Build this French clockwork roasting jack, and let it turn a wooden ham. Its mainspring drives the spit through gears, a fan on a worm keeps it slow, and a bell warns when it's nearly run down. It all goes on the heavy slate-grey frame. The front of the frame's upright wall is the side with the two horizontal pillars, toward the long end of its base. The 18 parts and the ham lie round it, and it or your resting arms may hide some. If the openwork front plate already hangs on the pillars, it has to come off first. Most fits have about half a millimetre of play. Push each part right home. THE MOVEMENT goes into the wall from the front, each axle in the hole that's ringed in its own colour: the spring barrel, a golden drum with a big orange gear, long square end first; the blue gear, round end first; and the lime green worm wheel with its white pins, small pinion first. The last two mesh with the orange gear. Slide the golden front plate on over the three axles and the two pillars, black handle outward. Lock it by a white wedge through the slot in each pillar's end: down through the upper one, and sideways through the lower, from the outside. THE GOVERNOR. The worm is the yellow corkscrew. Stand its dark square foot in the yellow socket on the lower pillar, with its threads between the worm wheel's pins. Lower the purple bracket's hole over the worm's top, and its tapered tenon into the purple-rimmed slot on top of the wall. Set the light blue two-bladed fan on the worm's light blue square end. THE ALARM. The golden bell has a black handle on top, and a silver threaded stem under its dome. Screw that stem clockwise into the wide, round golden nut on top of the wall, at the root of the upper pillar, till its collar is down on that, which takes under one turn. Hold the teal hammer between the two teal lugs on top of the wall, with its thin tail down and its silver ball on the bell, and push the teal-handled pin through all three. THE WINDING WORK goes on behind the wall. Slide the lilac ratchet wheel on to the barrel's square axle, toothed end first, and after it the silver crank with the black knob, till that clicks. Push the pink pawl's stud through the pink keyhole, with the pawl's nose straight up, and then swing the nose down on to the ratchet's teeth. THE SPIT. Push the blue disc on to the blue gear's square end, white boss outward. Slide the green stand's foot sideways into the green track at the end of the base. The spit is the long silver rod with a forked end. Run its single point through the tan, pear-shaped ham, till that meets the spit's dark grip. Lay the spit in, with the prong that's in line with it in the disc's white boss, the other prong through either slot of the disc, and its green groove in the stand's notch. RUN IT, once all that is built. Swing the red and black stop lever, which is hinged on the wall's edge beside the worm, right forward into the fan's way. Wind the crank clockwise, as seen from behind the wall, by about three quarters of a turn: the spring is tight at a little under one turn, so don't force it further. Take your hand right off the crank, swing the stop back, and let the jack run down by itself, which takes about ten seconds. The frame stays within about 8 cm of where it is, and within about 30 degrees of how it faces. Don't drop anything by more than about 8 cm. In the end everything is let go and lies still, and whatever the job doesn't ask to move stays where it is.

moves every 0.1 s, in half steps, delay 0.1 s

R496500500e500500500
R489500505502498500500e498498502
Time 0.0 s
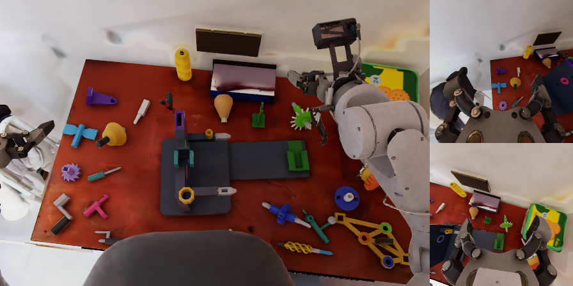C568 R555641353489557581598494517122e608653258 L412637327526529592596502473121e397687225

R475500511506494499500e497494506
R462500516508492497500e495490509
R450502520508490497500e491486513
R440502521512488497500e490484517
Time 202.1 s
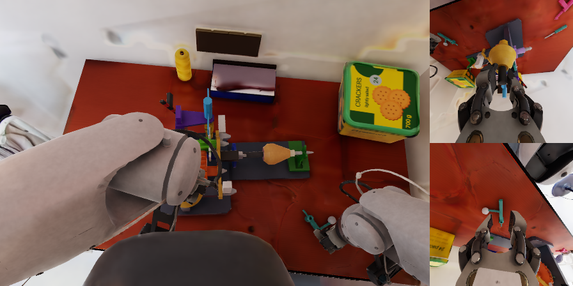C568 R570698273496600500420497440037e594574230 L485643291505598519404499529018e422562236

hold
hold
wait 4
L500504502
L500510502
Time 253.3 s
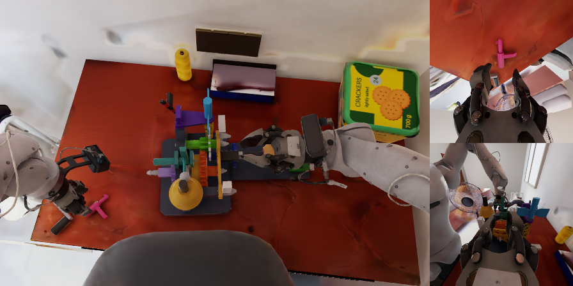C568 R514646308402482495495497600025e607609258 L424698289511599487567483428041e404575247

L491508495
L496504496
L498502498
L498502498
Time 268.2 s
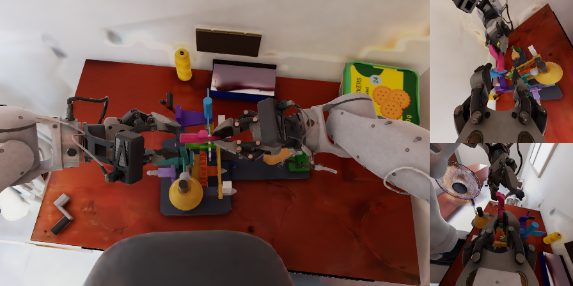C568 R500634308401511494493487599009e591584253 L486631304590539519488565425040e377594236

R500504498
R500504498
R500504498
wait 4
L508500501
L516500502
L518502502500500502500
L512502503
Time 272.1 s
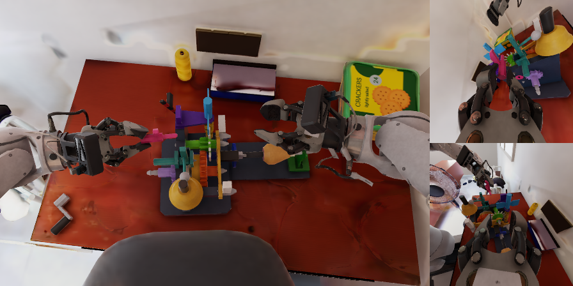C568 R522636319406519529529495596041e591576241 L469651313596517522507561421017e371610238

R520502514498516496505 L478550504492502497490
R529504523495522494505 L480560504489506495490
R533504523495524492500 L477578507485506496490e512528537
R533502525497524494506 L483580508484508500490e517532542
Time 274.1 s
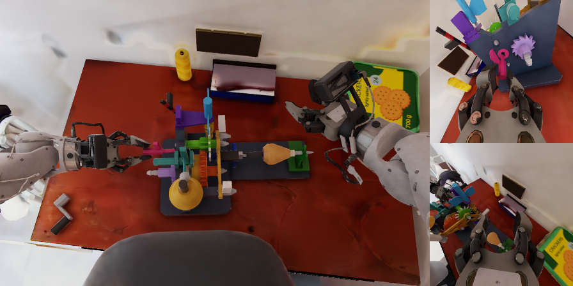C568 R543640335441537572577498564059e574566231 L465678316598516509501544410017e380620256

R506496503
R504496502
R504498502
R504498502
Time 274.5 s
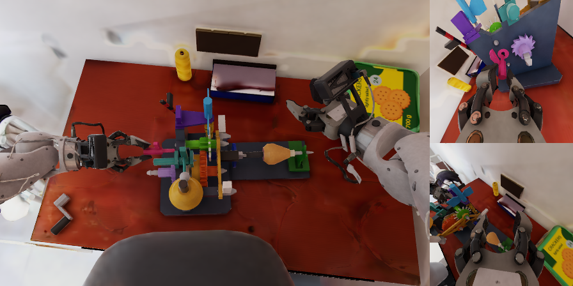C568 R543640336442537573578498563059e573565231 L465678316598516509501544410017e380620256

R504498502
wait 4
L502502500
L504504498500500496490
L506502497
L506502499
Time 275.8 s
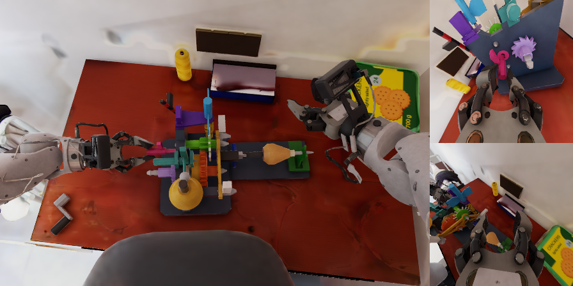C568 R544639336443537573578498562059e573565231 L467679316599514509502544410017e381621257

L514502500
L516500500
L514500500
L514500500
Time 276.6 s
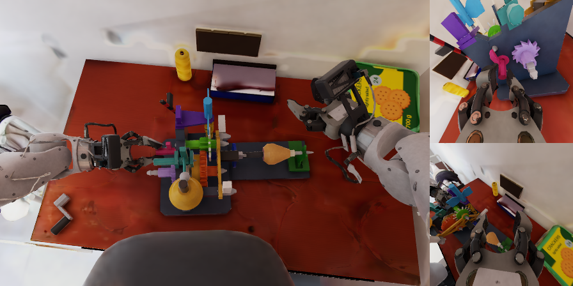C568 R544639336443537573578498562059e573565231 L473679316599514509502544410017e382621259

L514500500
L514500500
L508500499
L506500499
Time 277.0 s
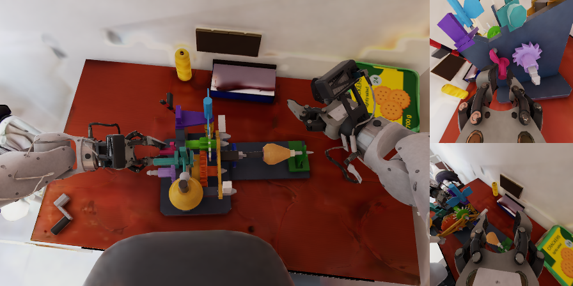C568 R544639336443537573578498562059e573565231 L474679316599514509502544410017e383621260

L500500500
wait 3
L502500500506500499490
L502500500510500501490
L502500500520500502490
L502498500530500501490
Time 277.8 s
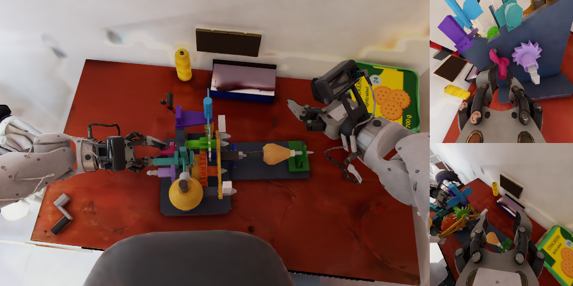C568 R544639336443537573578498562059e573565231 L474679316599513510502551414017e383621260

L502498500536500500490
L504498500536500502490
L504498500536500502490
L504498500536500502490
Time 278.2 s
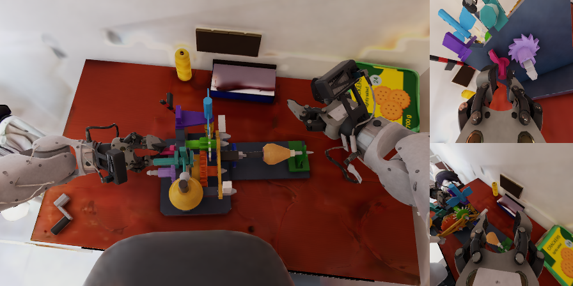C568 R544639336443537573578498562059e573565231 L474680317598512513501570428017e382622259

L504498500536500500490e491516493
L504498500536500500490e491518493
L504498500536500500490
L504498500536500502490
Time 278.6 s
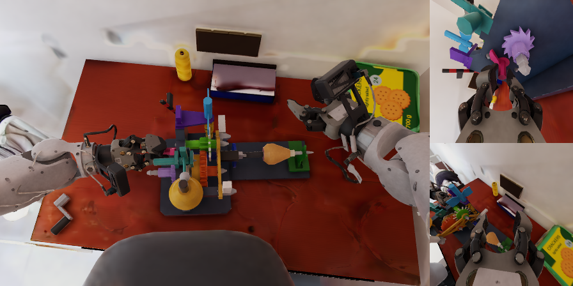C568 R544639336443537573578498562059e573565231 L474680317598508516501588453017e381624258

L504498500536500502490
L504498500536500500490
L504500500532500501490
L504500500530500501490
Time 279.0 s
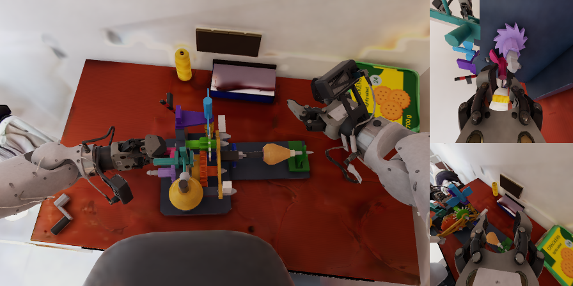C568 R544639336443537573578498562059e573565231 L474681318598505518500597474017e380625257

L504498500528500501490
L504498500526500501490
L504500500520500502490e496516496
L504500500514502500490e495518494
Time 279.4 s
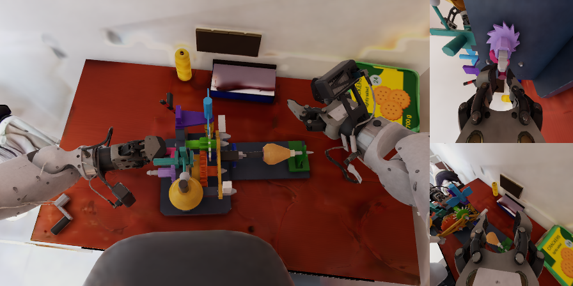C568 R544639336443537573578498562059e573565231 L474681319598502519499600494017e381626258

L504498500506500499490
hold
hold
hold
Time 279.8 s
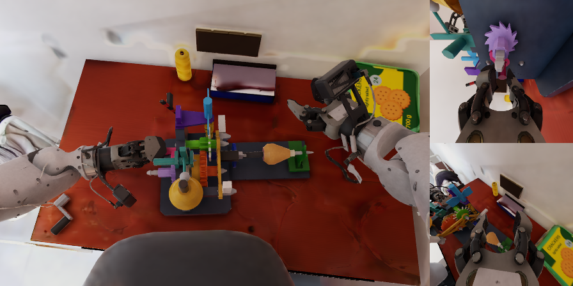C568 R544639336443537573578498562059e573565231 L474681319598501519499600498017e380628257

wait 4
L502500500500500500515
L500498500500498500515
L500498500500498500512
hold
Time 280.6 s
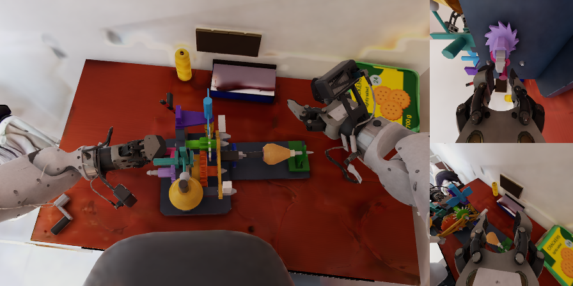C568 R544639336443537573578498562059e573565231 L474681319598501519499600498029e380628257

hold
hold
Le514476515
Le527456529
Le538446536
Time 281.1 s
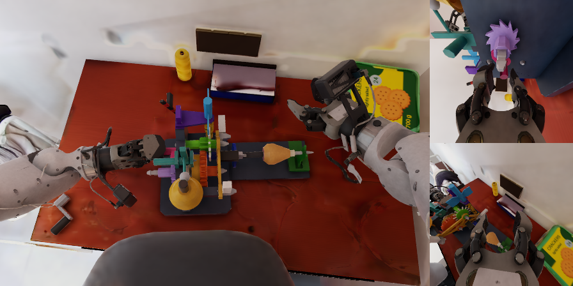C568 R544639336443537573578498562059e573565231 L474680319598500520500600498030e381625258

Le544446537
L498498502e539454530
L497494506
L493492509
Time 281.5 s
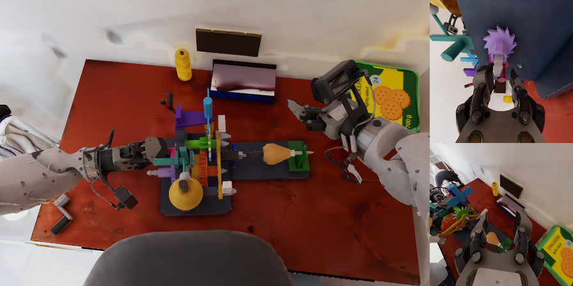C568 R544639336443537573578498562059e573565231 L475681318598501519499600497030e386619263

L495494507
L496496504
hold
hold
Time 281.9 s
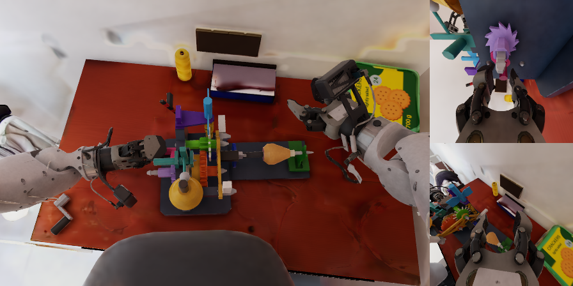C568 R544639336443537573578498562059e573565231 L474681319598501520499600498030e388617264

hold
hold
hold
hold
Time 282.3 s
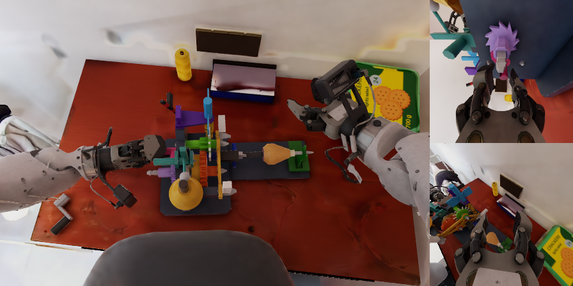C568 R544639336443537573578498562059e573565231 L474681319598501520499600498030e388616264

L482500498
L463500494
L445504494494496505500
L439508493489494509500e450506449
L443512490482492516500e449496439
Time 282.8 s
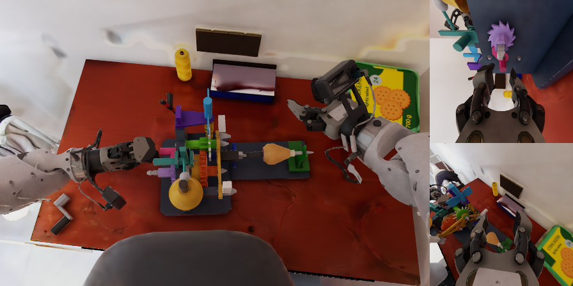C568 R544639336443537573578498562059e573565231 L467681317598505520496600495030e384616260

L445512494476486519500
L451510491474486521500
L451514489474486521500
L450514487474486521500
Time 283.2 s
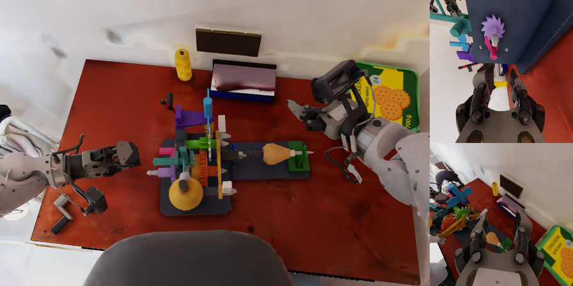C568 R544639336443537573578498562059e573565231 L454685314593525526482595473030e376612248

L450514487472486521500
L451512489472486521500
L451512491474486521500
L453510491474486519500
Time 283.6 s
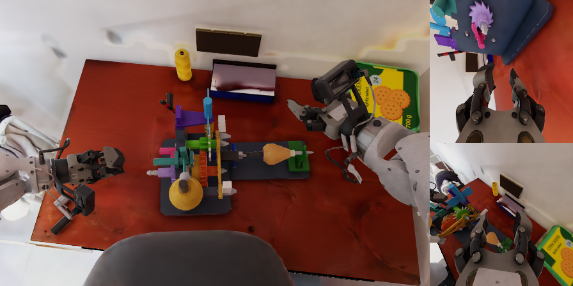C568 R544639336443537573578498562059e573565231 L445688311586543527472584454030e374607241

L453510489472484517500
L455510489472482517506
L455510489472482517506
L457508489471482515509
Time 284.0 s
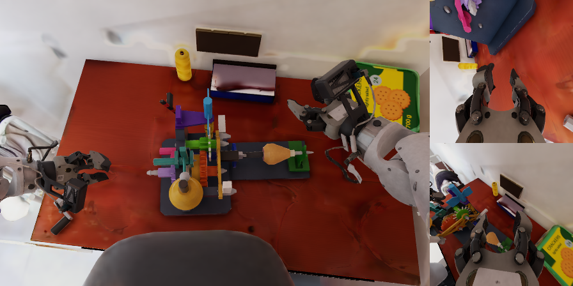C568 R544639336443537573578498562059e573565231 L435691308576560526469568434033e373601236

L457508489471482515506
L456508487473480513508
L457508489473478513505
L458510484475474511507
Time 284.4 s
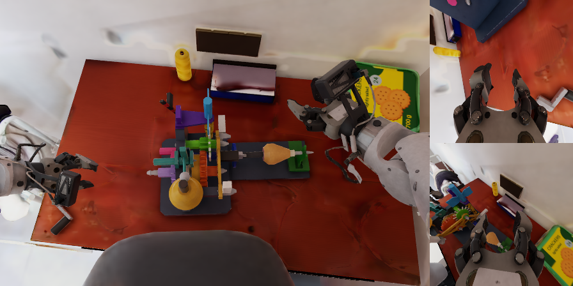C568 R544639336443537573578498562059e573565231 L427692305566572522474549417042e375596234

L460508484477474511500
L460510480477472511500
L460508482479470510500
L461510478483468508500
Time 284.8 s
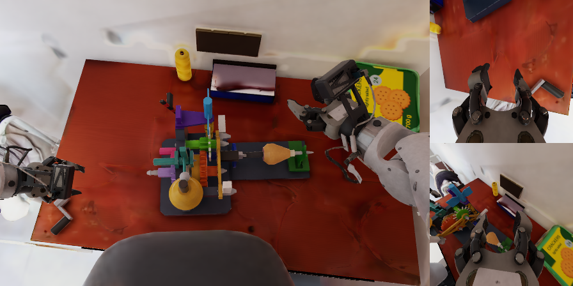C568 R544639336443537573578498562059e573565231 L419694302556580521489533406048e377591232

L463510476485468508500
L465510474485466506500
L467508477485466506500
L469508477485466506500
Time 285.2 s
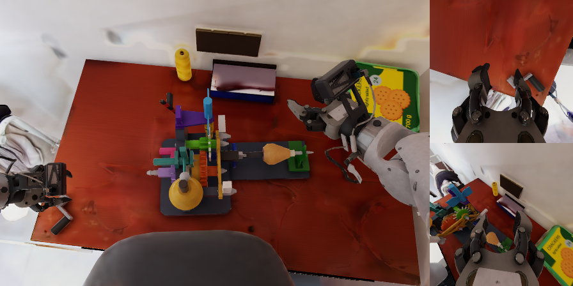C568 R544639336443537573578498562059e573565231 L412695298547585525512522403048e379587228

L472508479486466504500
L476508481488464503500
L478508482488464501500
L482508484488464499500
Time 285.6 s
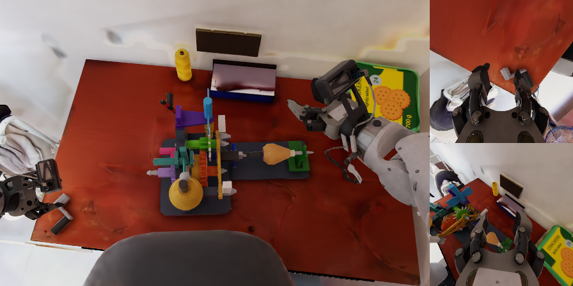C568 R544639336443537573578498562059e573565231 L407697295538588528536513408048e382582226

L484508486490466499500
L493504489494480499500
L493504491494480499500
L491504493492474499500
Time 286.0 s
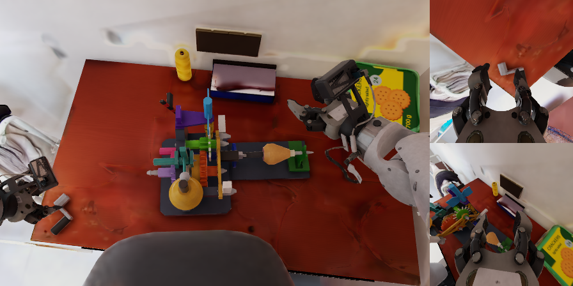C568 R544639336443537573578498562059e573565231 L405697294533589530555507417048e385579226

L493504491494480499500
L493506491494478499500
L491506491492472499500
L495504492494482499500
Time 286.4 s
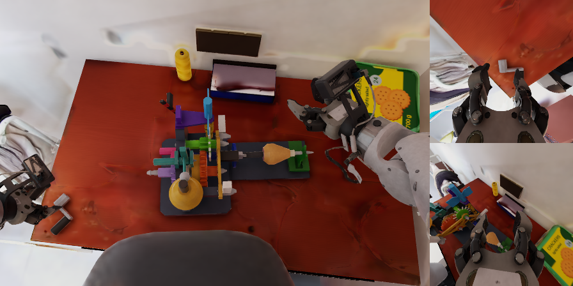C568 R544639336443537573578498562059e573565231 L404698293529590531569503428048e386578226

L497504492496490498500
L497504494498490498500
L497502494498492500500
L500502496
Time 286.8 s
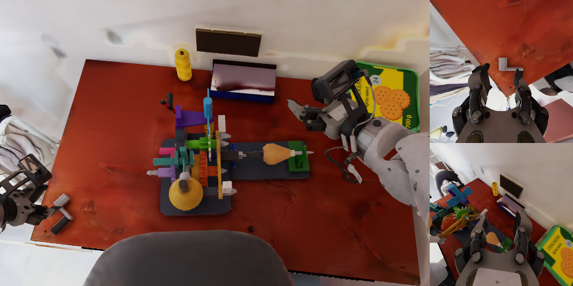C568 R544639336443537573578498562059e573565231 L403698292527591532575501434048e387577226

hold
hold
hold
L504516504504502496500
L509530507509502491500
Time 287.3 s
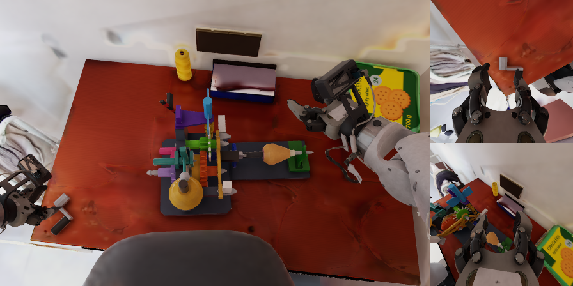C568 R544639336443537573578498562059e573565231 L403699292527591532576501435048e387577227

L509534507507502491500
L507530505506502495500
L505522510504502498500
L507518507504500496500
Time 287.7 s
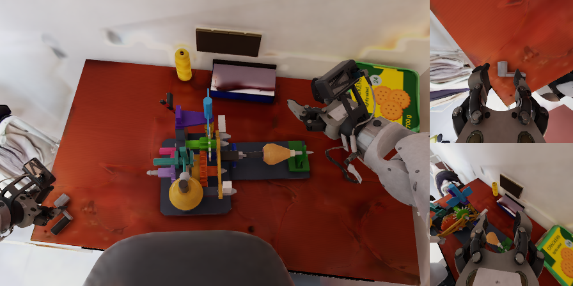C568 R544639336443537573578498562059e573565231 L405705294532588536575501434048e382583228

L505512506
L504512504500502498492
L503510506500502500492
L503512506500500500495
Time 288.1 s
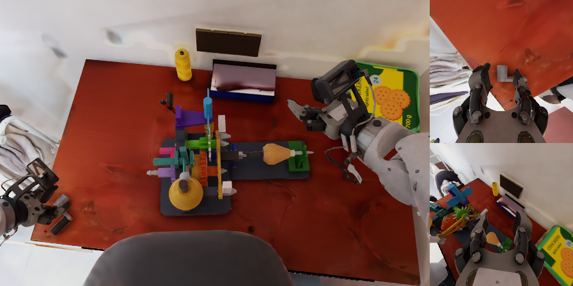C568 R544639336443537573578498562059e573565231 L406707295533587537575500434044e380586229

L504512504
L502508502
L500504502500500500460
L500502502500500502460
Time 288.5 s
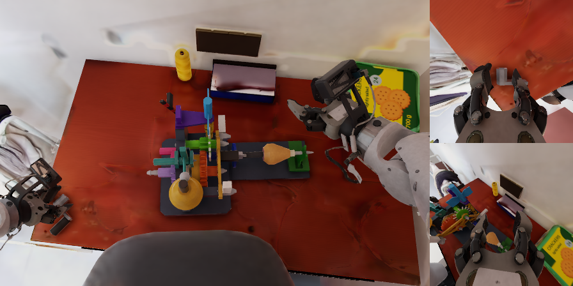C568 R544639336443537573578498562059e573565231 L406709296533587537575500434034e379587230

L500502502500502502473
L502502500500502500478
L500502500500500500478
L500502498500500500478
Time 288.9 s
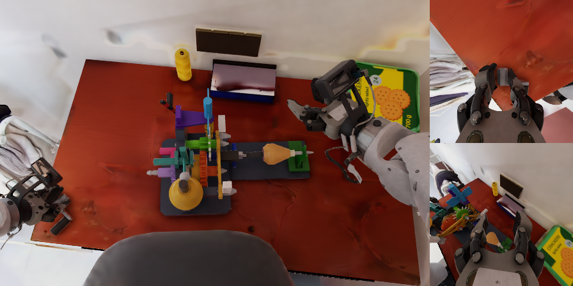C568 R544639336443537573578498562059e573565231 L406709296533587538575501434023e380587230

hold
L500482500
L500464500
L517446506502508500490
L533440508502514500490
L552450512502522502490
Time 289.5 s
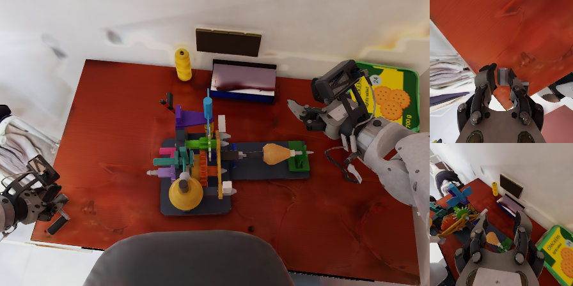C568 R544639336443537573578498562059e573565231 L409700296535587535572500430023e383582229

L564462515502528502490
L559472510502528500490
L559474510502526500490
L564472511500528502490
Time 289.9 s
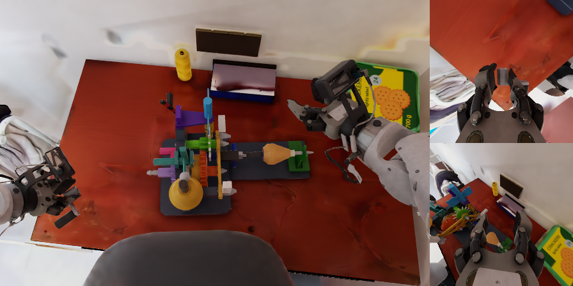C568 R544639336443537573578498562059e573565231 L419695297540586530559501420023e386579229

L560472512500526502490
L560472512502526502490
L564472511502530502490
L558474512502528500490
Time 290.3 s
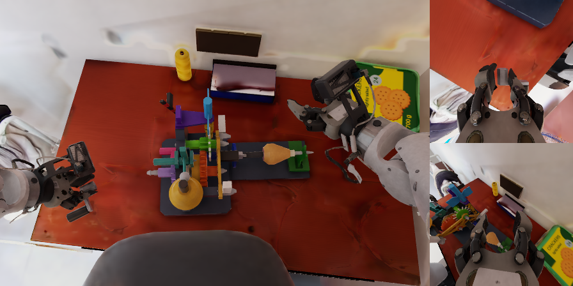C568 R544639336443537573578498562059e573565231 L432689299545587522543501410023e389577233

L558474514502526500490
L564472513502528502490
L560474512502526502490
L555476510502524500490
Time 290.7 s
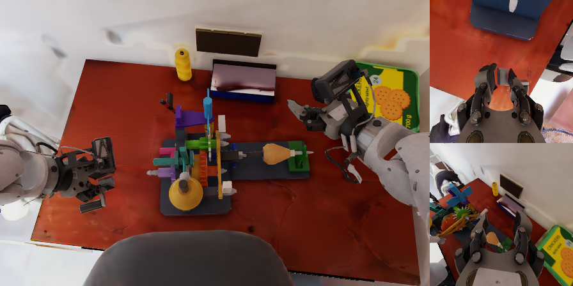C568 R544639336443537573578498562059e573565231 L443684300548587514525502403023e393576237

L549478509502522500490
L543480509502520500490
L535484508500516502490
L527488505500512502490
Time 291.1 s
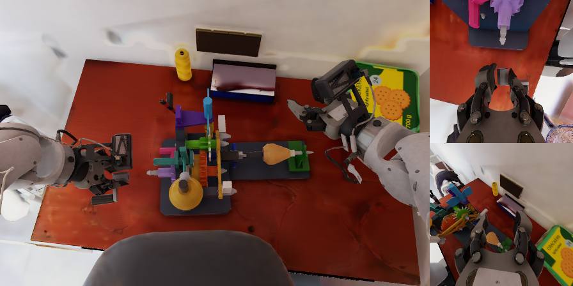C568 R544639336443537573578498562059e573565231 L452680301549587507511502401023e397575241

L523492504500508500490
L521494504
L518496502500504500490
L516496502
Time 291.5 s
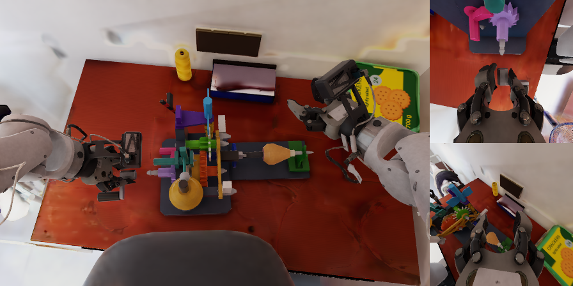C568 R544639336443537573578498562059e573565231 L456679302549587505506502400023e400575244

L514496502
L514494502502502500490
L514496502502504500490
L510496501
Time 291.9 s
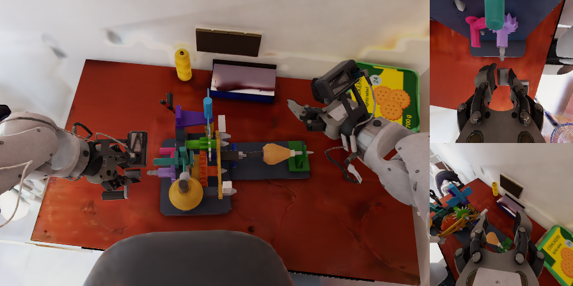C568 R544639336443537573578498562059e573565231 L459678302550587504504503400023e402574245

L506498501e512494503
Le512494503
hold
hold
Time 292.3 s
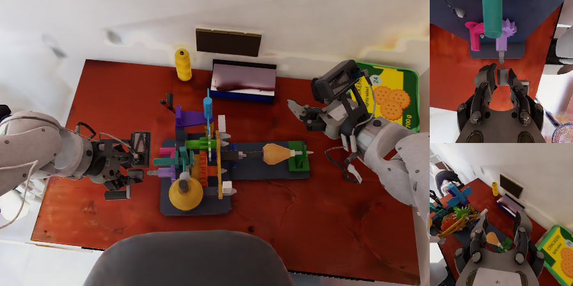C568 R544639336443537573578498562059e573565231 L460678302550587504503503400023e403574245

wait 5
L506500499
L514502498
L518502500
L522502498
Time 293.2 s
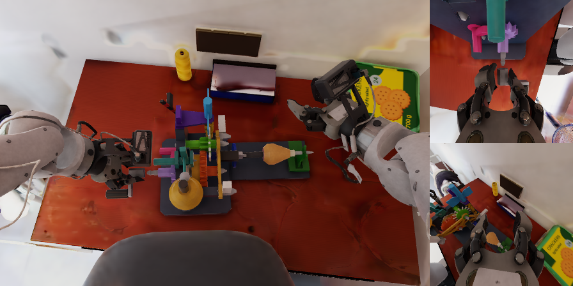C568 R544639336443537573578498562059e573565231 L461678303550587505504503400023e404573246

L522502498
L522502498
L520504498
L518502498
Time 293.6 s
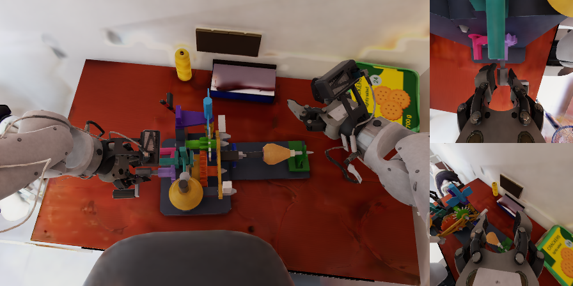C568 R544639336443537573578498562059e573565231 L465678303550587505504503400023e407572247

L516502498
L514502498
L516502498
L518500498
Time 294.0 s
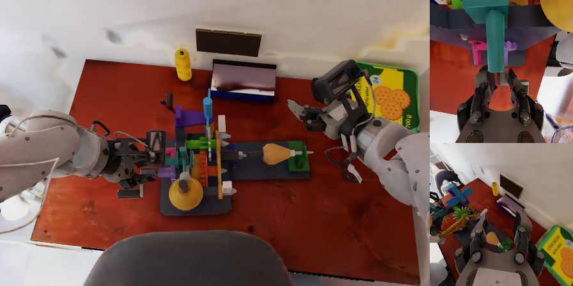C568 R544639336443537573578498562059e573565231 L468678303549587504503503400023e409572248

L512502499
L506502497
L506500497
L506500497
L506500497
L506500497
L506500497
L506500497
L506500497
L502500500
L500500500
L500500500500500500514
L500500500500500500512
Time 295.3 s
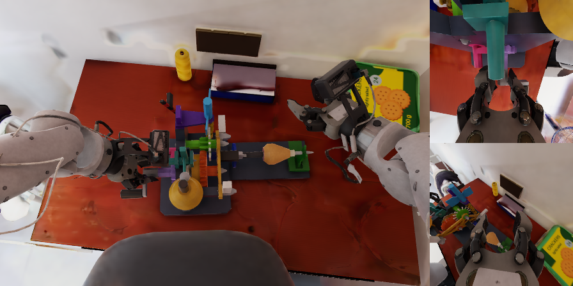C568 R544639336443537573578498562059e573565231 L469678303549587504503503400024e410572248

L496492498500500500510
L492484497
L480464500502502500500
L470452503
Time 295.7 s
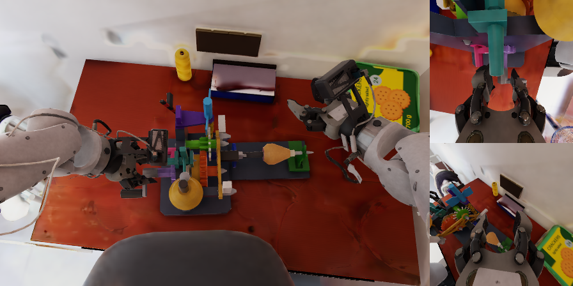C568 R544639336443537573578498562059e573565231 L468676303549587504503503400034e408572247

L479456524511508493496
L490466539519516488500
L501474546520520484492
L505478550520522482494
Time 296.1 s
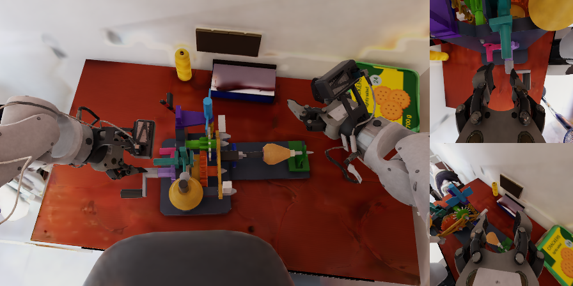C568 R544639336443537573578498562059e573565231 L465668308555583507495512401030e402574244

L506482554522522481492
L506482554522522481495
L508482553522522481492e490536533
L506482554522522481494e500532536
